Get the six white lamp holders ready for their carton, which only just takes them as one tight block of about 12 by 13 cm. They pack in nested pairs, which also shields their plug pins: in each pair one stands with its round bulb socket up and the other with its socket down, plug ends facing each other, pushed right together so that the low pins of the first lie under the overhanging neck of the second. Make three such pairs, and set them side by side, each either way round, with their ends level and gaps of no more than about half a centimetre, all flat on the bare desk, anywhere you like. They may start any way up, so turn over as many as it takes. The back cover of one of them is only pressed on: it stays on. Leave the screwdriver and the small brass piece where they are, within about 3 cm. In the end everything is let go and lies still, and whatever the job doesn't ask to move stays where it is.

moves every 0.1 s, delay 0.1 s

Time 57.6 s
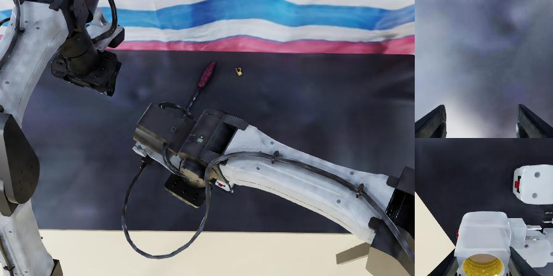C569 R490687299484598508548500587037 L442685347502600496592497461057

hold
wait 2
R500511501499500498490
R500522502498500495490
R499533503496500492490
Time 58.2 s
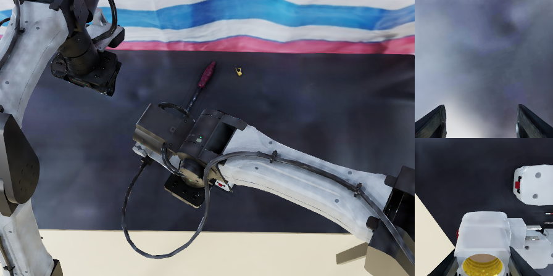C569 R490690299486599508548500587037 L442685347502600496592497461057

R499538504496500491490
R498529504497500493490
R498518504498499496490
R498506505
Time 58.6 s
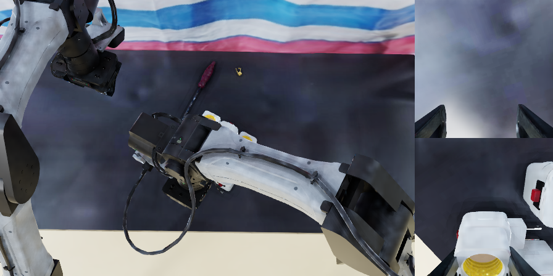C569 R489703300496600503549500587037 L442685347502600496592497461057

R499501506
R501499507
R502499507
R504499509
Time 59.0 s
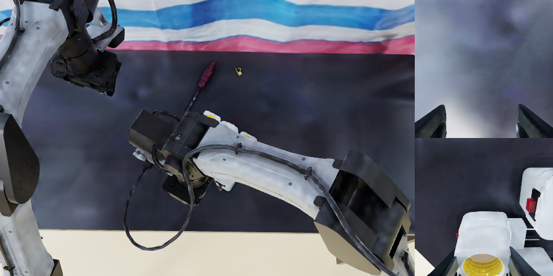C569 R490703302495600503549500587037 L442685347502600496592497461057

R505499510
R506500512499499499490
R507500512
R507500511
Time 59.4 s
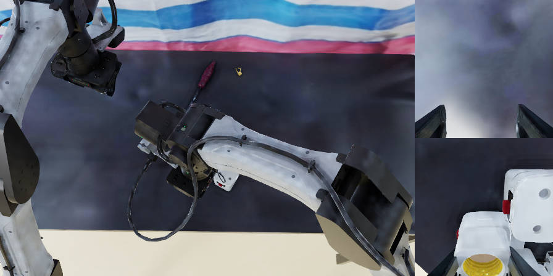C569 R491703306495600503550500587037 L442685347502600496592497461057

R508500510
R506499506
R504499502
R502499499
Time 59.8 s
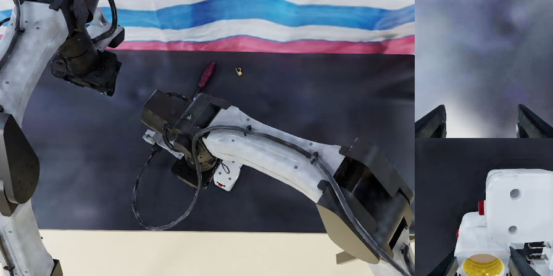C569 R493703309495600503550500587037 L442685347502600496592497461057

R501499497
R501499497
R501499497
R501499498
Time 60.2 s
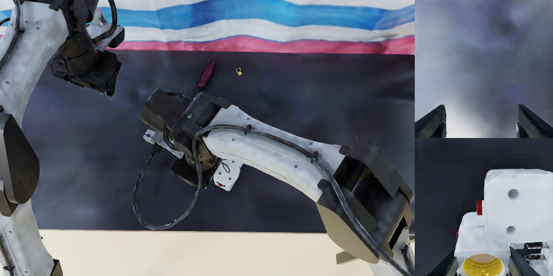C569 R493703309495600503549500587037 L442685347502600496592497461057

R501499498
R501500498
hold
hold
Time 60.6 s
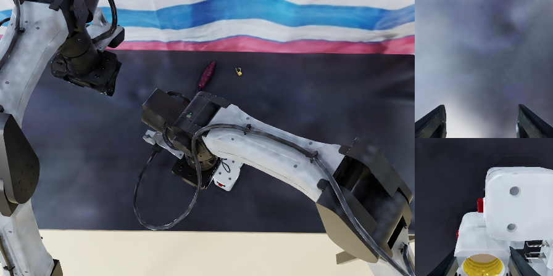C569 R493703309496600502548500587037 L442685347502600496592497461057

hold
R500500499500500500516
R500500499500500500516
R500500499501500500515
hold
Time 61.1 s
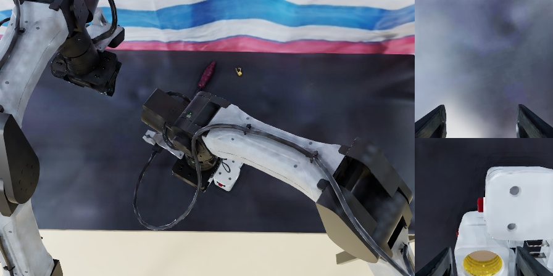C569 R494703309496600502548500587051 L442685347502600496592497461057

hold
hold
R501489500502500503500
R501477500503500505500
R500468500507500505500
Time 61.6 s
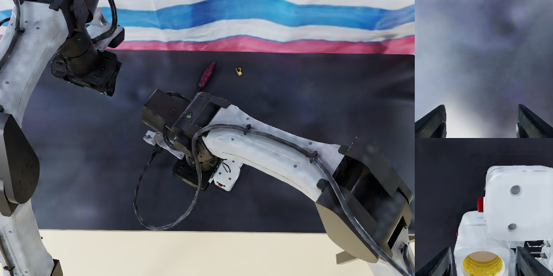C569 R494704308496600502548500587052 L442685347502600496592497461057

R498459500512500505500
R495469494518501499494
R493483486522502493494
R490497480522503490471
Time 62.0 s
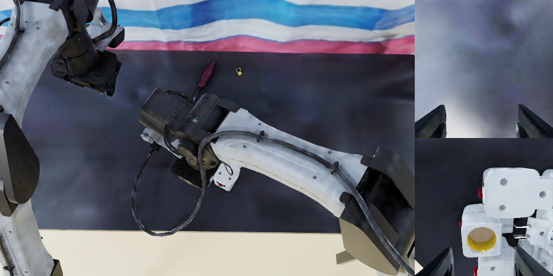C569 R492695307495599516547488588046 L442685347502600496592497461057

R491504482521504491474
R497515494514506492466
R503528503506506491479
R507534510502506491494
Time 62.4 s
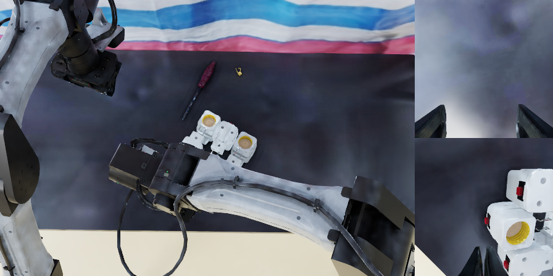C569 R488697299503596529544473586000 L442685347502600496592497461057

R507531512500505492500
R506517515501504496500
R506506517502504498500
R505500518502503499500
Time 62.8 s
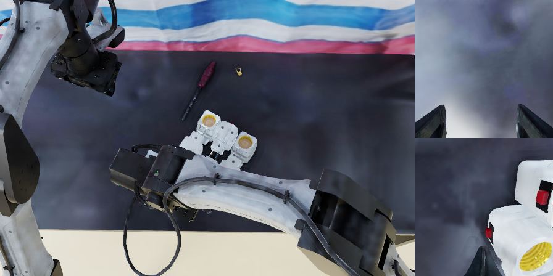C569 R491705301511596527545471585000 L442685347502600496592497461057

R505499518502502499500
R505499518
R505500517
R503500514
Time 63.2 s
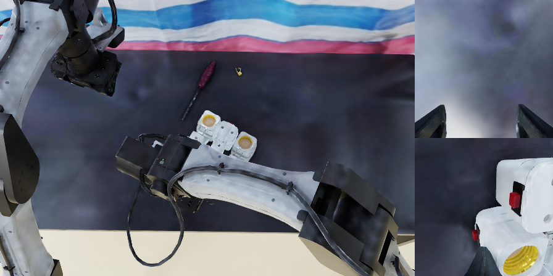C569 R493705305512596527547471584000 L442685347502600496592497461057

R501500510
R499500507
R499500506
R499500506
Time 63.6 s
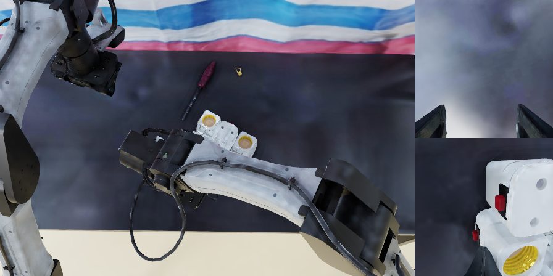C569 R493705306512596527546471584000 L442685347502600496592497461057

R499500506
R499500505
R499500505
R499499504
R499499502
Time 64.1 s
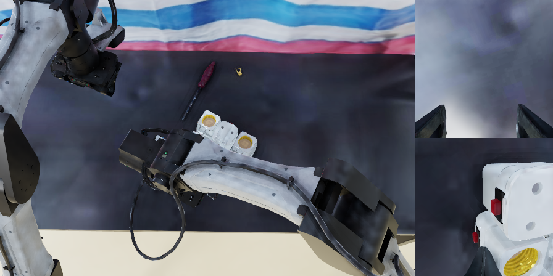C569 R493706308513595528546469583000 L442685347502600496592497461057

hold
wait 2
R497498495500499500500
R495495490500497500500
R494484489502497503500
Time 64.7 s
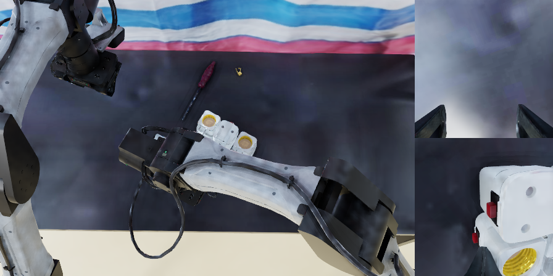C569 R493705308512595529546469583000 L442685347502600496592497461057

R496474489502497505500
R499461489501497509500
R503448490499498512500
R515448498492498512500
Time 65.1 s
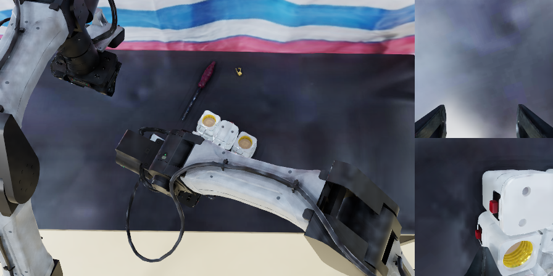C569 R491698307506595531546469583000 L442685347502600496592497461057

R525458504484499511500
R536467516479499511514
R539468522478498513509
R528469515483496513540
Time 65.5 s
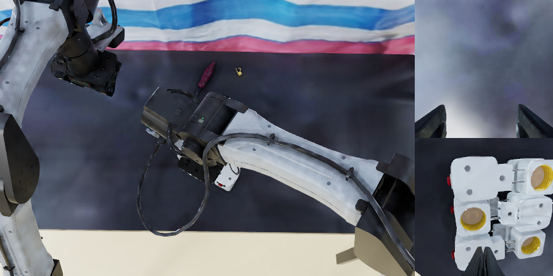C569 R502689316499598518552485584010 L442685347502600496592497461057

R517469507489494513540
R504476495493493510540
R497482487495494508540
R495485487496495506533
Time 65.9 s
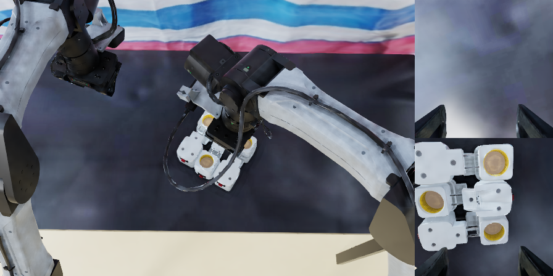C569 R508685321492599511552495586074 L442685347502600496592497461057

R495485488498497506515
R495485489498497505500
R495486489498498505500
R497488492499499505500
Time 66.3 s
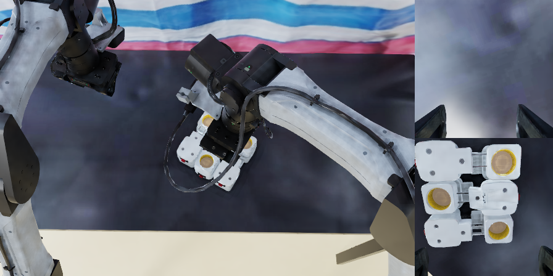C569 R508683320490599509550497586089 L442685347502600496592497461057

R497491494500499504500
R498496496
R499502498
R499506499
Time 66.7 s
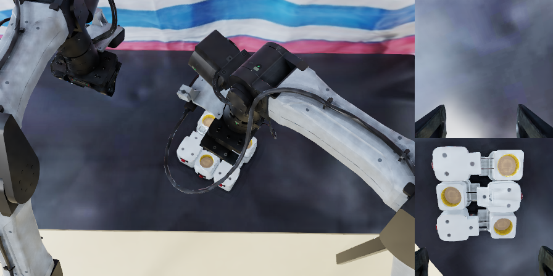C569 R507679319485598509550499587089 L442685347502600496592497461057

R500506499
R501506499
R501506499
R501505500
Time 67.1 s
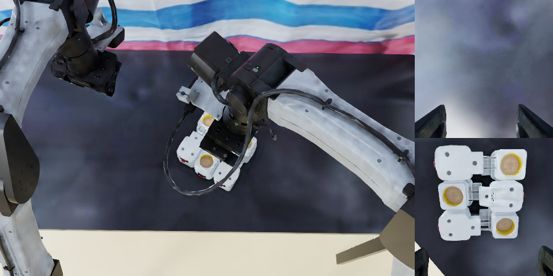C569 R507680318486599509549499587089 L442685347502600496592497461057

R500503501
R500503501
R500503501
R500503501
R497511495509502492474
R495518489519504485474
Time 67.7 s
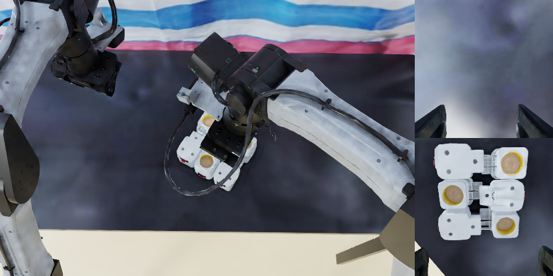C569 R507681318487599509549498587077 L442685347502600496592497461057

R488529470531506482460
R482531460541508483460
R486523467538509491460
R489510480533510500468
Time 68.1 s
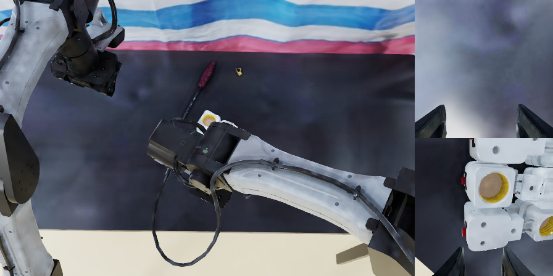C569 R501696297509594534538465586018 L442685347502600496592497461057

R495498502523511505482
R500492514516511505500
R499488515511508505500
R500490512508506504500
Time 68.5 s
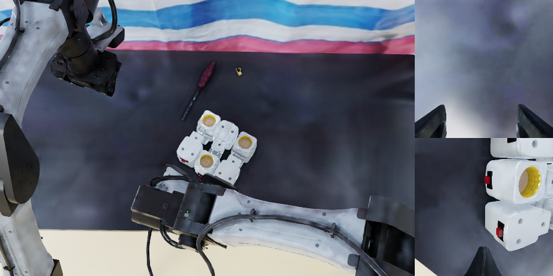C569 R500698295510588547544454577000 L442685347502600496592497461057

R501491510506504503500
R502491509505504502500
R502492507504503501500
R502493505503502501500
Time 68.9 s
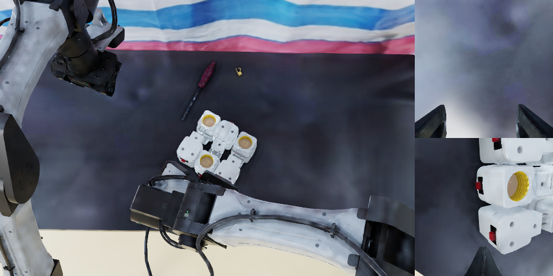C569 R500698297510586550546451574000 L442685347502600496592497461057

R501494504
R501495502
R500496501
R500497500
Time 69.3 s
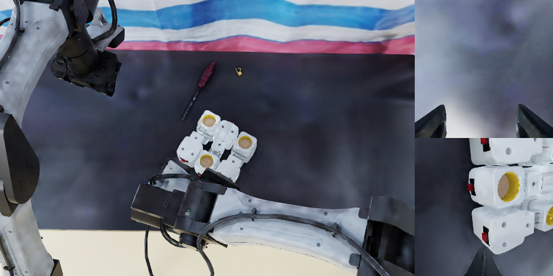C569 R500697298510585552548450573000 L442685347502600496592497461057

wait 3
R500508501499500498500
R500517502498500495500
R501526502497500493500
R501535502496500490500
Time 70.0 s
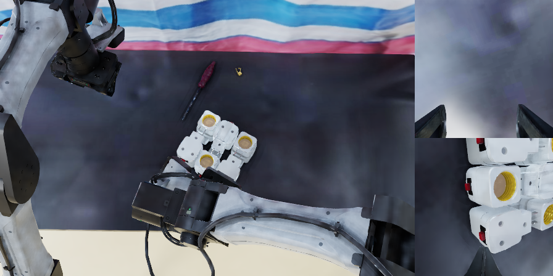C569 R500697299512585551548450572000 L442685347502600496592497461057

R501540502496500489500
R500540502496500489500
R501530503497500492500
R501521504497500494500
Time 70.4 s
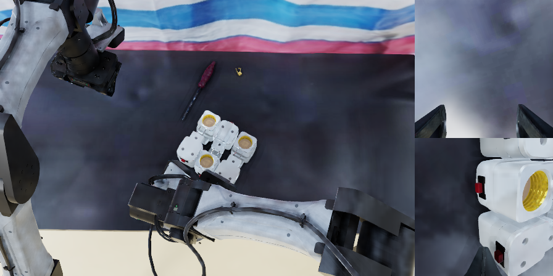C569 R501707299520585548543448573000 L442685347502600496592497461057

R502513505498500496500
R502511506498499496500
R503512505498499496500
R503513504497499495500
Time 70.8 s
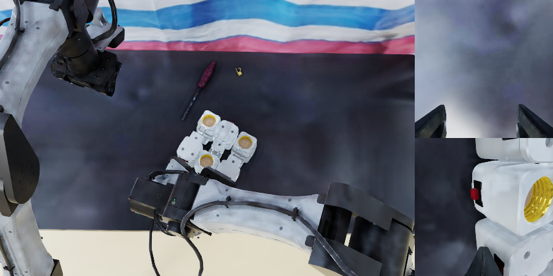C569 R502707302522585548545448573000 L442685347502600496592497461057

R502512502498499496500
R501513501498498496500
R502513499498498496500
R502513499498498496500
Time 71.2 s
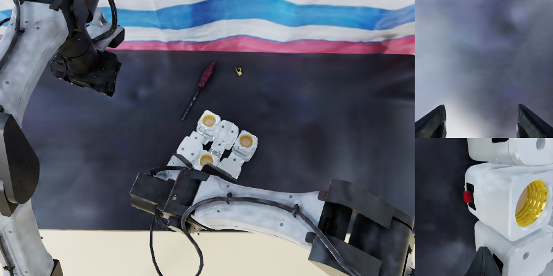C569 R502707302522585548545448573000 L442685347502600496592497461057

R502513499498498496500
R502513499498498496500
R501512499498499496500
R501508499498499498500
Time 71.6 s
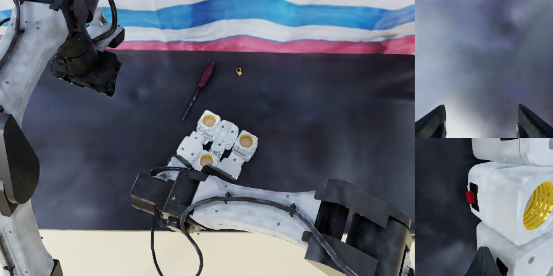C569 R503709302524585547542448574000 L442685347502600496592497461057

R500504499
hold
hold
hold
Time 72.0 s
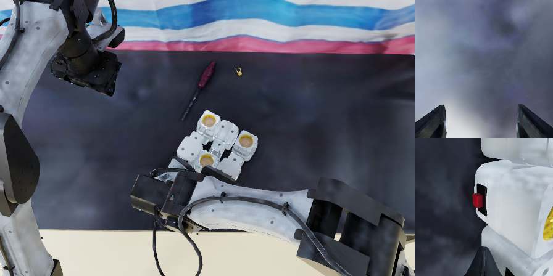C569 R503711302524585547541447574000 L442685347502600496592497461057

hold
hold
R497496494500499501500
R495494490500497501500
R494482489502497505500
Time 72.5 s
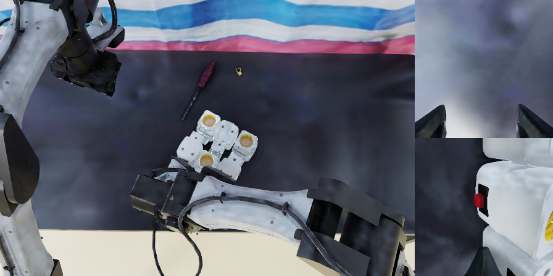C569 R503711302524585546541448575000 L442685347502600496592497461057

R495470489503497508500
R497457491498497511500
R499450493493498513500
R505453506481499513500
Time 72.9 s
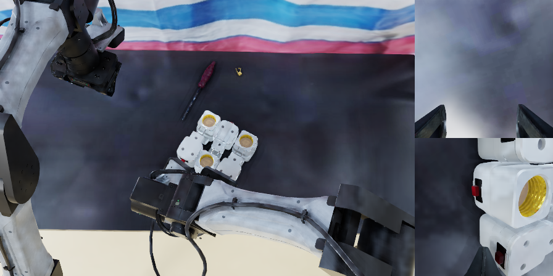C569 R501701300514587547544452576000 L442685347502600496592497461057

R509457518471500512500
R510457533468499516514
R510457536468496519510
R508467524475492517540
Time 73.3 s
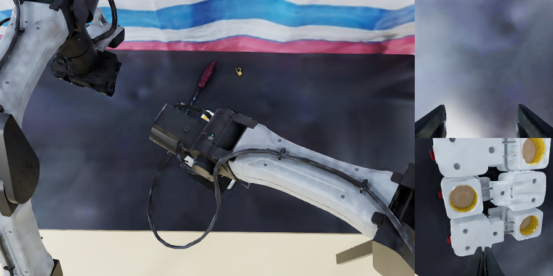C569 R505687314500597523556481581011 L442685347502600496592497461057

R504477515483490514540
R499494499488490507540
R494502490491491503540
R493503490494494501532
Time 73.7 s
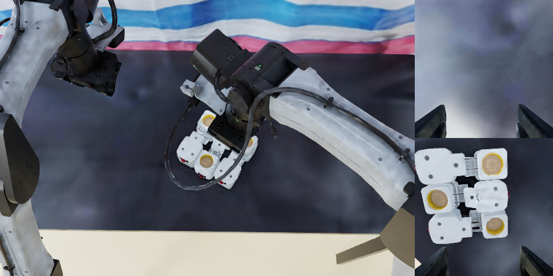C569 R509680320488599512553496585075 L442685347502600496592497461057

R494502494497496501514
R494500495498498501500
R494500496
R494500497
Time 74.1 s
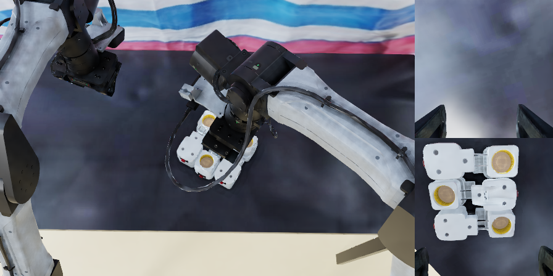C569 R508680320488599510551498586089 L442685347502600496592497461057

R495501497
R498501498
hold
hold
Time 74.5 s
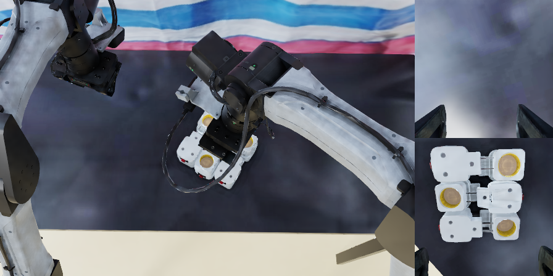C569 R507681319487599509550499586089 L442685347502600496592497461057

hold
hold
hold
hold
